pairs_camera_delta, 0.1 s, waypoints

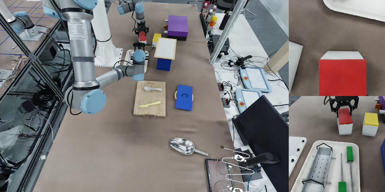R -38 -302 1200, -2 -18 98, 100 -1 2, 45. L -22 -621 1525, 6 43 90, -99 14 0, 70. Camera 994, 1 -57 -82

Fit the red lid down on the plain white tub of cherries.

R: position x=+0 y=+0 z=+0 grip=-1 | L: position x=+2 y=+2 z=+4 rotation rx=-0.9 ry=-4.5 rz=+2.3 grip=-40
